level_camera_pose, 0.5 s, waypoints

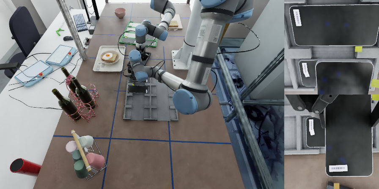R -18 892 973, 0 100 0, -100 0 5, 12. L -44 908 850, 2 93 36, -100 0 5, 76. Camera 995, -1 82 58, 100 1 0
R495723493500600500400500505012 L489727463502593536400500505076

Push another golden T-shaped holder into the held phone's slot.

R495723492500600500400500505011 L489727463502593536400500505036
